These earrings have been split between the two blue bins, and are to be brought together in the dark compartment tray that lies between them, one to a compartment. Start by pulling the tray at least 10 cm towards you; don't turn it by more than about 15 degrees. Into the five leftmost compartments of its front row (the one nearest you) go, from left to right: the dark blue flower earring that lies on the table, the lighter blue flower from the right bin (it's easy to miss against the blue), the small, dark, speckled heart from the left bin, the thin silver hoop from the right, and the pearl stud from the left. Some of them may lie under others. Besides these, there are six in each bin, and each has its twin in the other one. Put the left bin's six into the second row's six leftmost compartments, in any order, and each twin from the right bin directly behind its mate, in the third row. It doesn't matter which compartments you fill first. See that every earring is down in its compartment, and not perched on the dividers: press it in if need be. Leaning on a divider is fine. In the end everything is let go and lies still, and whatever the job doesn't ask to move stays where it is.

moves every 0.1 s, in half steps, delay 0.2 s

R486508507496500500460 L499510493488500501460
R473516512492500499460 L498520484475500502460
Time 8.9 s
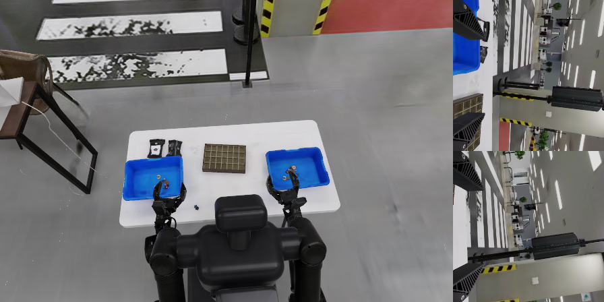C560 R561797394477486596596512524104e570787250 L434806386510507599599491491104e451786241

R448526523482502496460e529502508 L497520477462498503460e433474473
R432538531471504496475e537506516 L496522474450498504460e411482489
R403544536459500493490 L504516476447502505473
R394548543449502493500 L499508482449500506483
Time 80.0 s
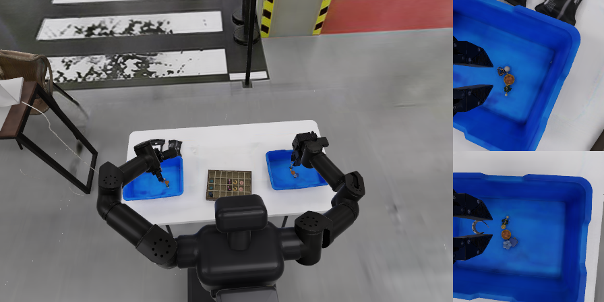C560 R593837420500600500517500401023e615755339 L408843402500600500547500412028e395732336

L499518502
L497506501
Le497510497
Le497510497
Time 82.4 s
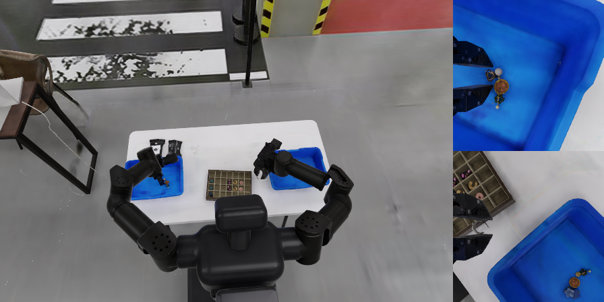C560 R542837399500600500584500446023e607757346 L407860404499600499547500412028e401742339

R381534452500448500500
R387532454500458500500e419504539
R396530458500468500500e420500533
R428536470501482498500
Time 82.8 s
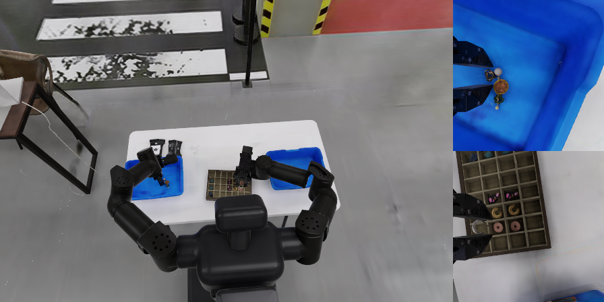C560 R517843389500600500599500483023e593761353 L407860403499600499547500412028e401743339

R452546479
R481542487
R492530492e487496505
R499520497e493488510
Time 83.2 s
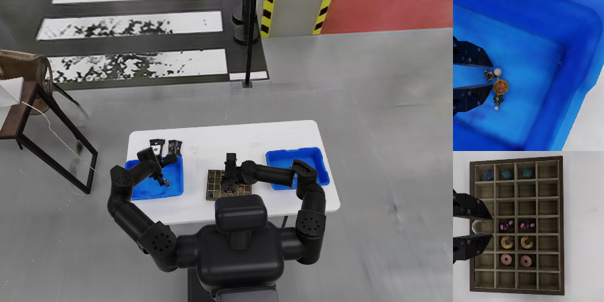C560 R503850384500600501600500494023e581763356 L407860404500600499547500412028e401743339

R500512500
R498508499
R496504498
R496502498
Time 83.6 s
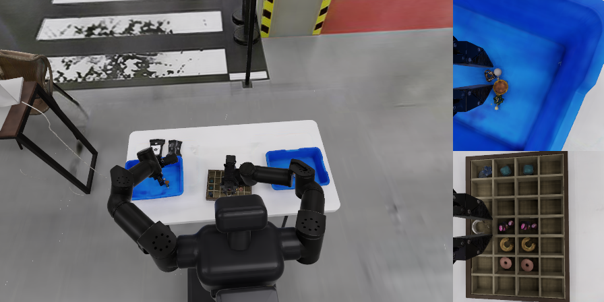C560 R503853384500600500600500494023e580762357 L407860404500600499547500412028e401743339

R496502498
R496502498
R496502498
hold
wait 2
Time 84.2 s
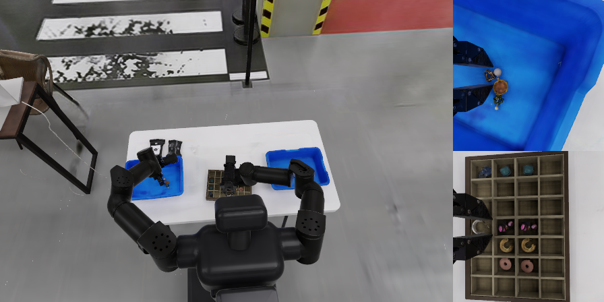C560 R503854384500600500600500494023e579762357 L407860404500600500547500412028e401743339

R500500500500500500514 L500500500499500497482
R500500500500500500510 L500500500499500497482
R500500500500500500507 L499500497500500500487
L501502498500500500495
L501502498500500500495
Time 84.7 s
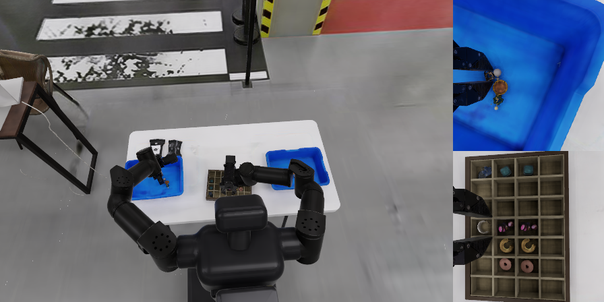C560 R503854384500600500600500494032e579762357 L407860404501600499547499412016e401743339

L499502497500500500495
L501502498500500500505
hold
R503482499
R504462500
R540450518499498502500 L499492497
R574450530499496502500 L501482498
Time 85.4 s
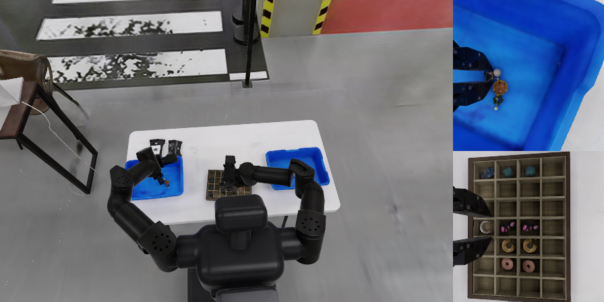C560 R503852383500600500600500495032e581761357 L407860404501600500547499412016e401743339

R608456543503492499500 L502464501
R617460543502486501500e578442493 L504452502
R626464547500484500500e571442488 L512444503
R629464550501482498500 L522440501
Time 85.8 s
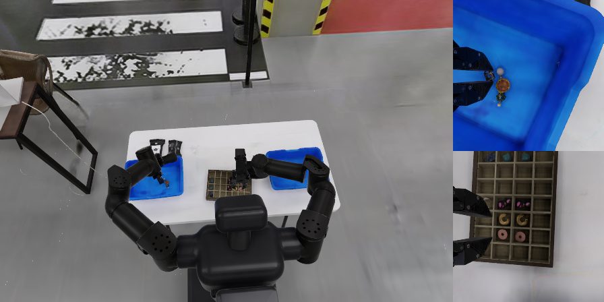C560 R519843389499600500600501501032e592754357 L407856403501600499548499412016e399740338

R630470548501482498500 L529440500
R631474549503482499500 L530444500
R633484550503482499500 L530452502
R631490549501482498500 L525458502
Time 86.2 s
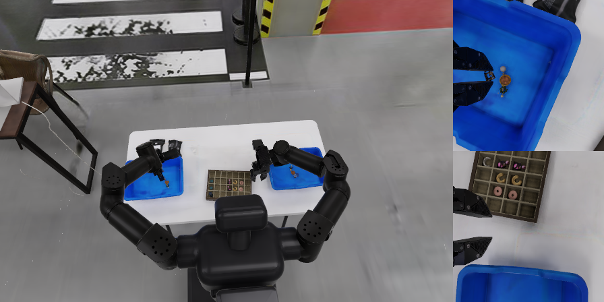C560 R545836397499600500599501516032e604744354 L411844403500600499548499412016e396734337

R630498548500484500500 L515470500
R630504548500486500500e503494497 L510478502
R627520545500490500500 L506490501
R614534539499492502500 L504494502
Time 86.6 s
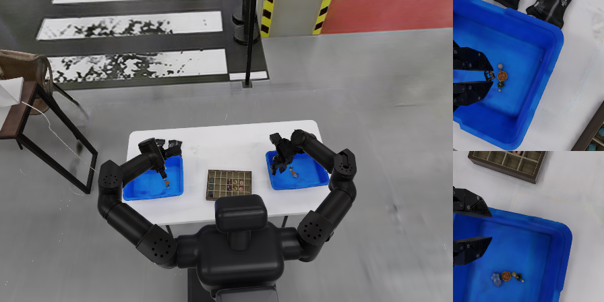C560 R572836407500600500595500532032e608739353 L415837403500600500547499412016e396730337

R591544527
R571548523
R539544511
R514538502
